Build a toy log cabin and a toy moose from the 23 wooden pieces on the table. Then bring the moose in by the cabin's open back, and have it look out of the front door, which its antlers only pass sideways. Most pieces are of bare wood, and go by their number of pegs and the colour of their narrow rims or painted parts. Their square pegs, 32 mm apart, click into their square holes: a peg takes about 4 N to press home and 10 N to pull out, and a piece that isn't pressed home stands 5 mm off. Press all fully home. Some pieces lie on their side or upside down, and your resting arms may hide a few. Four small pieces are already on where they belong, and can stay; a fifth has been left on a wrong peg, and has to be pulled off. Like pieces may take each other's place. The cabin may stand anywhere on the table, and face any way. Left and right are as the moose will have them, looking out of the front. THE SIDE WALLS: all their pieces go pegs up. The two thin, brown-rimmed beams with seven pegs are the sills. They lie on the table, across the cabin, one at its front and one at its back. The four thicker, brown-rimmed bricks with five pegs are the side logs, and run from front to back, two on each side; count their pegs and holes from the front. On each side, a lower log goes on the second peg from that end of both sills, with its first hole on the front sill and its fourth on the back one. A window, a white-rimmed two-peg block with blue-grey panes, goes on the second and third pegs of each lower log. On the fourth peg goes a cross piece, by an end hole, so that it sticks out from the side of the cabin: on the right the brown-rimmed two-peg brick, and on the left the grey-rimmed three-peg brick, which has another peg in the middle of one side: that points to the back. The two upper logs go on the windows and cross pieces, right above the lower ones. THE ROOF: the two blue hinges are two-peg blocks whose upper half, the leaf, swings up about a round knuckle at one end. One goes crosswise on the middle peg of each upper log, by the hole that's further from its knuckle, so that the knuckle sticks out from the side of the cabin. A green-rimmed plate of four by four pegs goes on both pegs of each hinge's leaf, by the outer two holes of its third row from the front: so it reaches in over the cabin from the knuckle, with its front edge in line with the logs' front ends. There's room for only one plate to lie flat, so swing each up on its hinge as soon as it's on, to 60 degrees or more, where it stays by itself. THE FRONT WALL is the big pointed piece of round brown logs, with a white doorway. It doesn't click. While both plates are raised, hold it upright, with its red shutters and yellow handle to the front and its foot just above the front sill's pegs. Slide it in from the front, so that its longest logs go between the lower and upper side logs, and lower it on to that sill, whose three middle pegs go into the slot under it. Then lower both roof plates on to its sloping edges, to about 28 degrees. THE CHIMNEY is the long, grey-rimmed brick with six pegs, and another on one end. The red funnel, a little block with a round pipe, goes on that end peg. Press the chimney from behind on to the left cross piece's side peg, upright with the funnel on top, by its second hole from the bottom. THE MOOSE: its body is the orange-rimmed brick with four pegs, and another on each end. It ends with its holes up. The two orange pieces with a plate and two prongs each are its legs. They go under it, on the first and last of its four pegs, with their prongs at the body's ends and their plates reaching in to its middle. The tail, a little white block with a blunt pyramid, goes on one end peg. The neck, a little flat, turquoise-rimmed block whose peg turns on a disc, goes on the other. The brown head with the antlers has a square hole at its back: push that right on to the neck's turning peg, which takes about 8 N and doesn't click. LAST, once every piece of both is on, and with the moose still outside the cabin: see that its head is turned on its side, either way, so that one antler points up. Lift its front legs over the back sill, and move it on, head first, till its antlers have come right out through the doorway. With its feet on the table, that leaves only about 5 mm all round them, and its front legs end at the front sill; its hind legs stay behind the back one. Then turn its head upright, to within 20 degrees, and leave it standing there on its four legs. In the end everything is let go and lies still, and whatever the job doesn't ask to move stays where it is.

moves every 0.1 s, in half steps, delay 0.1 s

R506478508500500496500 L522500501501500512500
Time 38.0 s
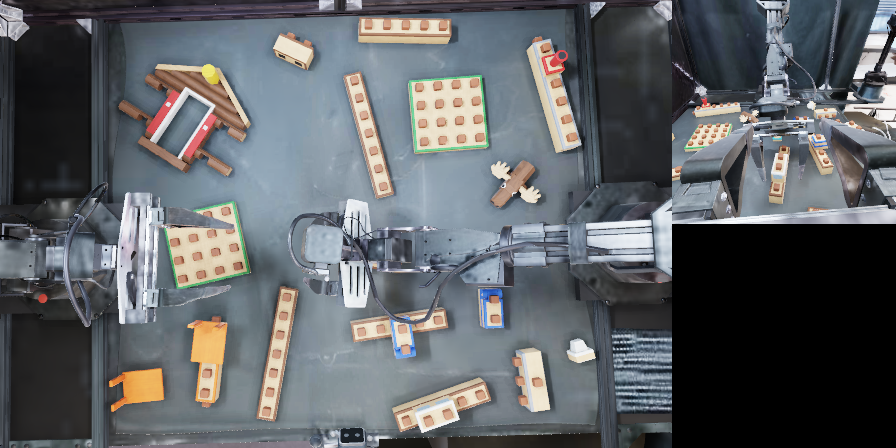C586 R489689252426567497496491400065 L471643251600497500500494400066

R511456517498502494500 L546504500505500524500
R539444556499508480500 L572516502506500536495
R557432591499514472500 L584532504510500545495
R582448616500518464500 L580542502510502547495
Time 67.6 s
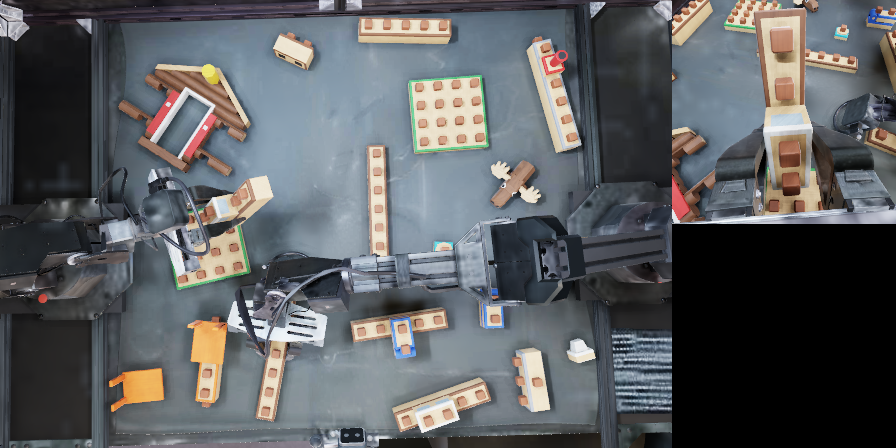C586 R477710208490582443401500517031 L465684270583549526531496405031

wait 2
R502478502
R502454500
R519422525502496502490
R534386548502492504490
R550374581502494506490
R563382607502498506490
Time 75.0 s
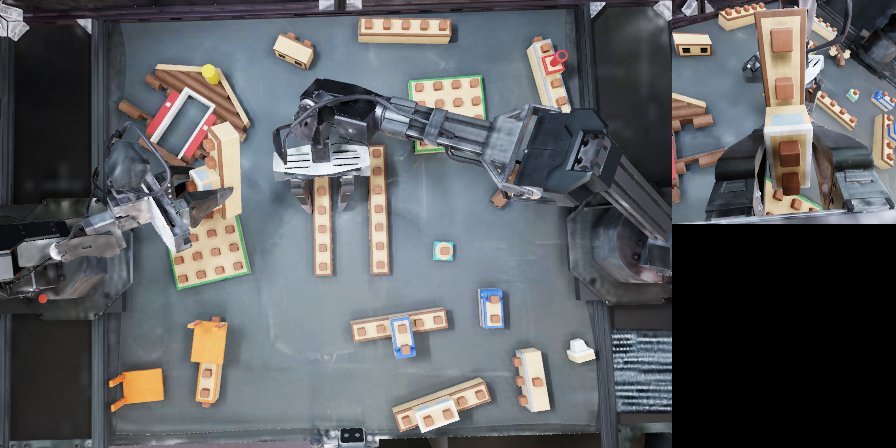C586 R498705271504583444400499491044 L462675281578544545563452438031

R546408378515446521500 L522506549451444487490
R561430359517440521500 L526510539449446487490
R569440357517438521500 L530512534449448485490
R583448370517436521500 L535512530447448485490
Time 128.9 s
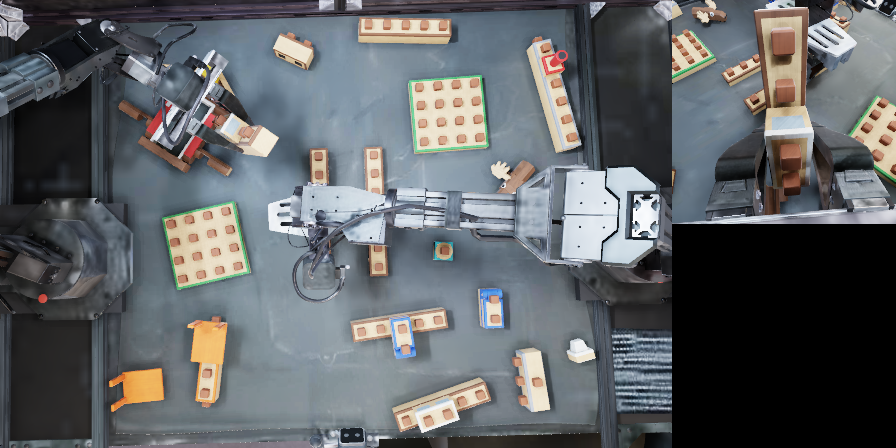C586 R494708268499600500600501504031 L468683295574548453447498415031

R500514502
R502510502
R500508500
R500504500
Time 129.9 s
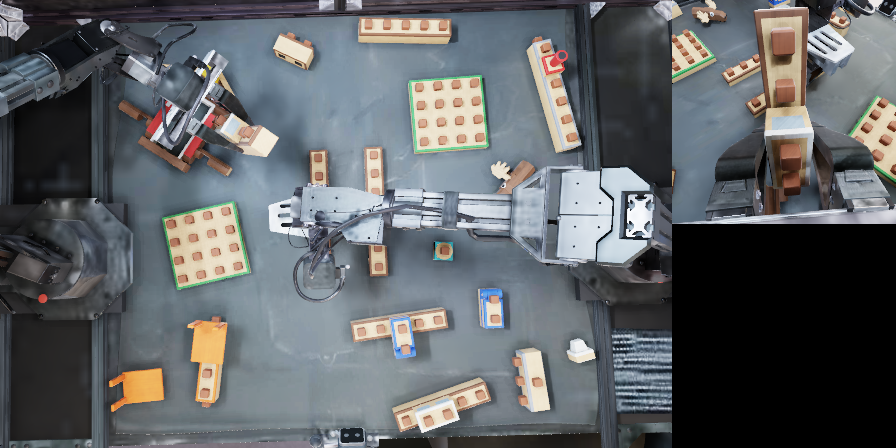C586 R494710268499600500600501504031 L468683295574548453447498415031

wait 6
R500498500500500500515 L504490502494496506490
R500498500500502500515 L508484500489492513490
R500498500500502500513 L512484501485490523490
L514486497483488527490
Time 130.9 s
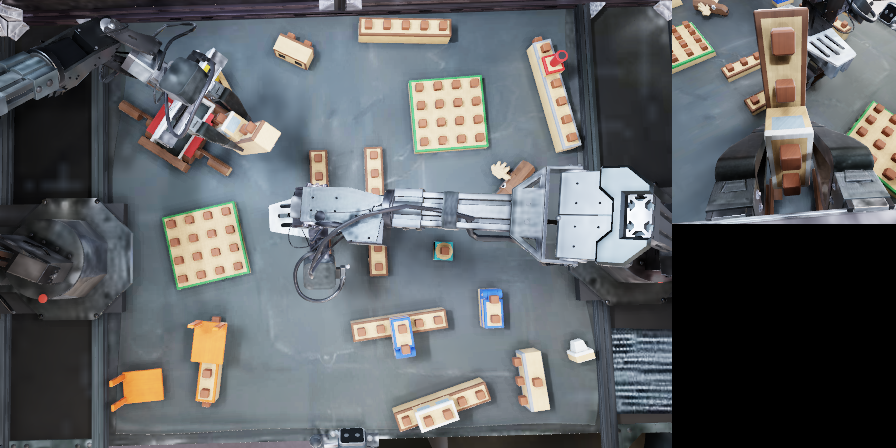C586 R494710268499600500600501505044 L468682295572550453453487413031

R500474500 L516492495478484535490
R498452500 L516496497476480539490
R518430465500514502500 L518498497476474545490
R536412430502526504500 L518498497473470551490
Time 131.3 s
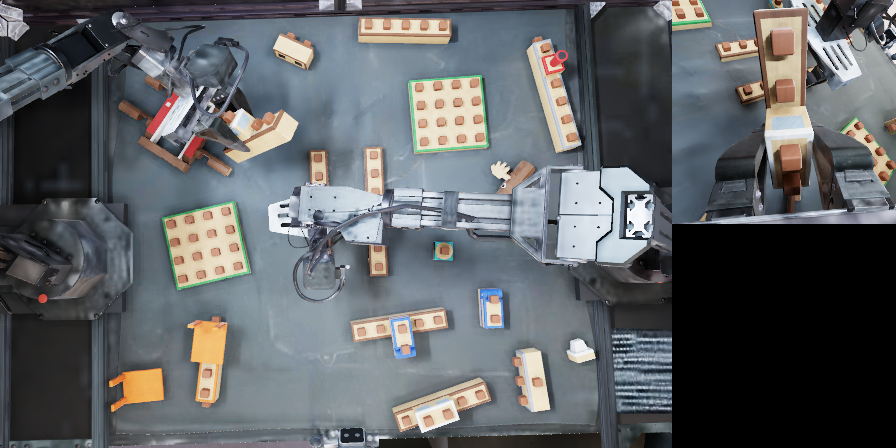C586 R495707268501600500600499501044 L470682294565559452472460413031

R559410395502536504500 L520498497473466553490
R579424372500538502500 L520496497473464553490
R593438373500542502500 L522498495475462551490
R600446381500546502500 L522502497477460551490
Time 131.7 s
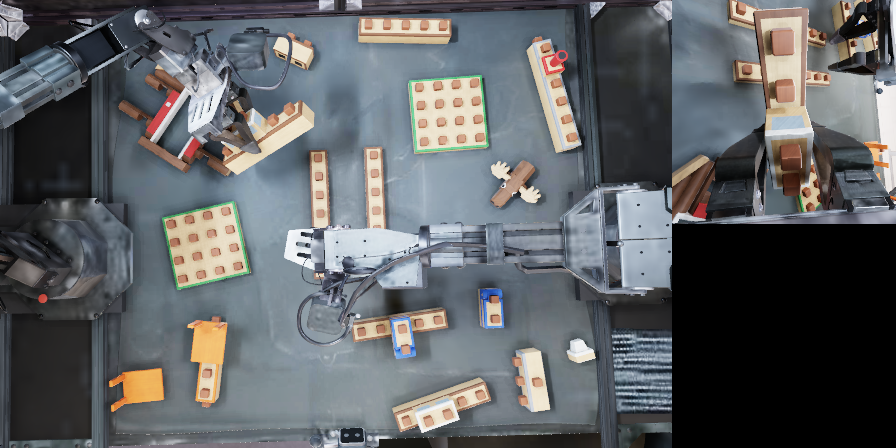C586 R507694249500600500597500475044 L473681293554570454512439422031

R610452389500548502500 L524502495479458551490
R615454396500548502500 L524502495481456551490
R621456404500550502500 L528500495483452549490
R627460410500550502500 L528500497486450547490
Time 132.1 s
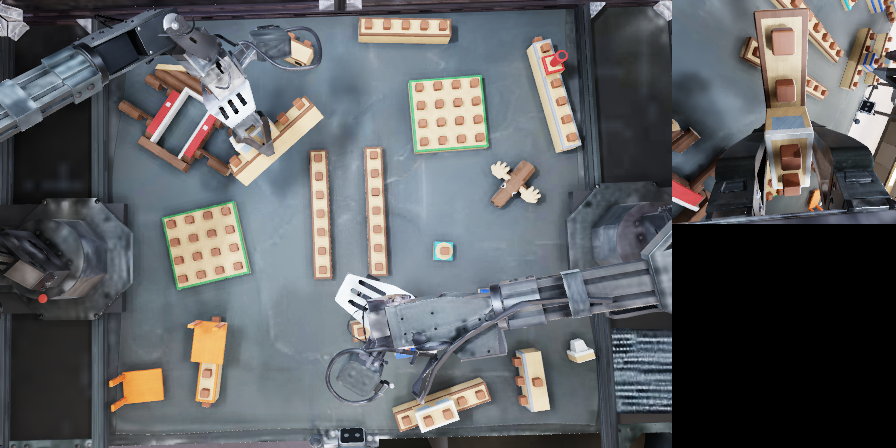C586 R526686230500600500584500445044 L476682291543579456554439443031

R626464422502548502500 L530500496488450545490
R625470434502546502500 L530498498490448544490
R604478455502538500500 L532498498492446544490
R584484470500530500500 L534498496492444544490
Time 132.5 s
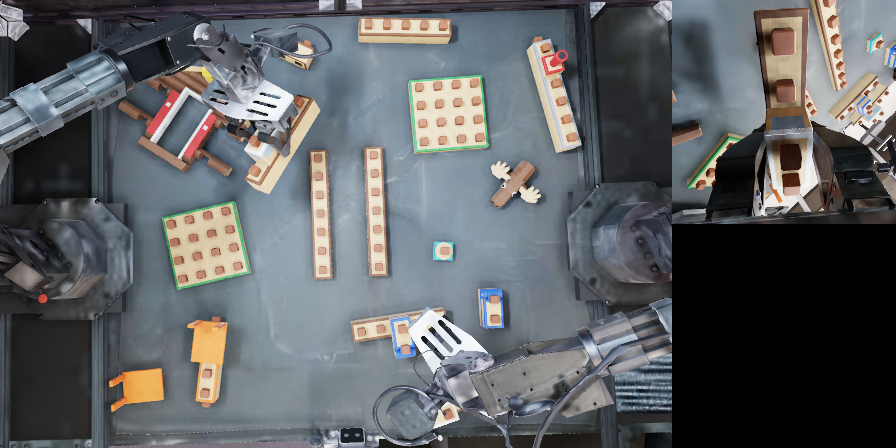C586 R546680217499600500563501423044 L481682290533586461586456474031

R561490485500522500500 L536498496496442540490
R549494488502516500500 L536498498498442538490
R530500494502510500500 L538498498500440536490
R518504499 L538500498500438534490
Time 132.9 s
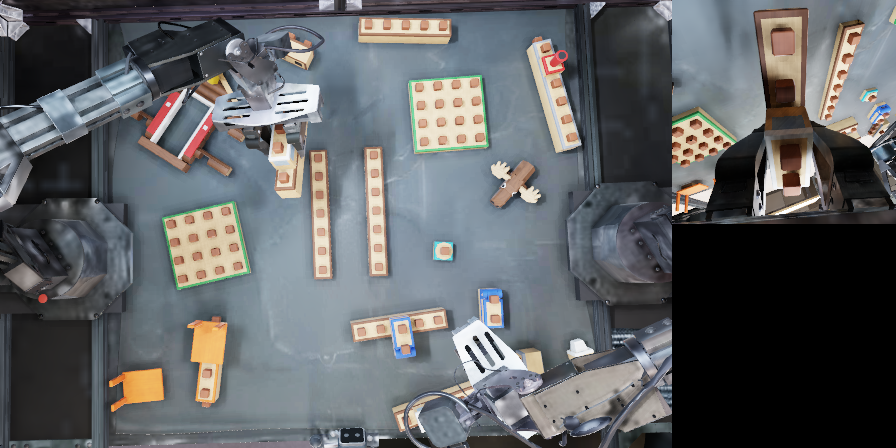C586 R554678214499600500554501416044 L486682289523591467597480514031

R508504502 L540500498502436532490
R506504502 L540498498504436530490
R504506502 L540500500507436528490
R504504502 L542500500509434526490
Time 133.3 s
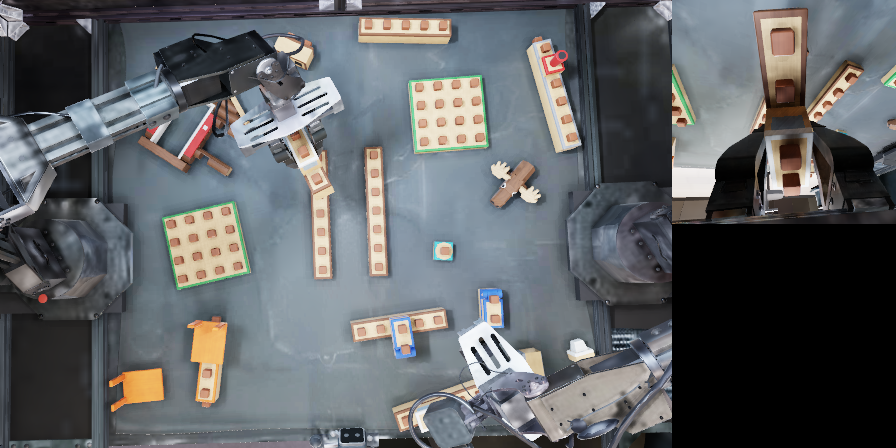C586 R555678215499600500553501415044 L492683288516595474584500554031

R504504500 L540502500511432525490
L542502500513432521490
L540504500513432519490
L540506502515432515490
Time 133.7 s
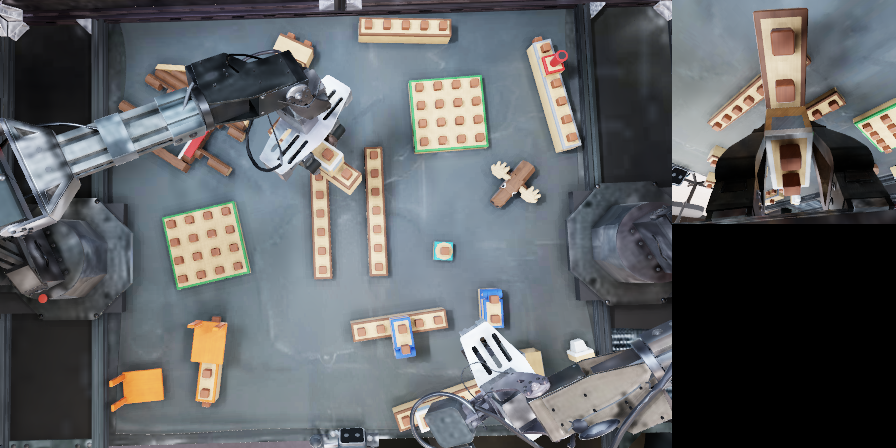C586 R555678215499600501553501415044 L498685288510598484550509586031

L538508502515434511490
L538510502518436509490
L536518502516444505490
L532524502516450503490
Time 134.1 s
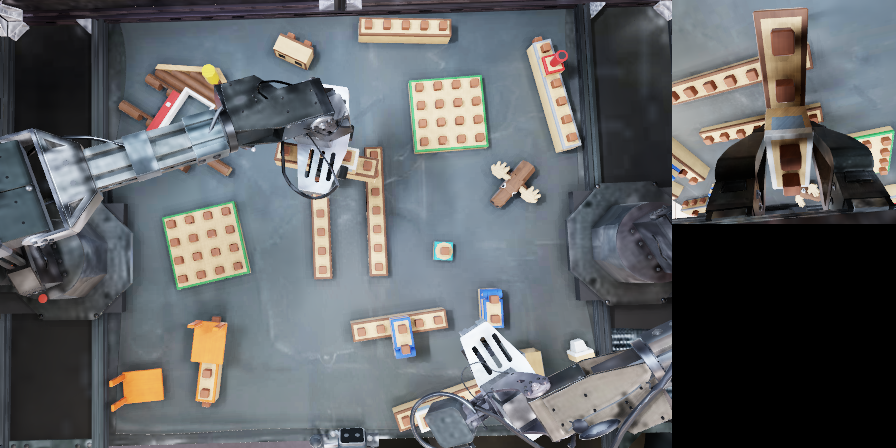C586 R555678215499600501553501415044 L503688288506600494509505599031

L524536503512468501490
L518544503508482498490
L510542504506494498490
L502540502
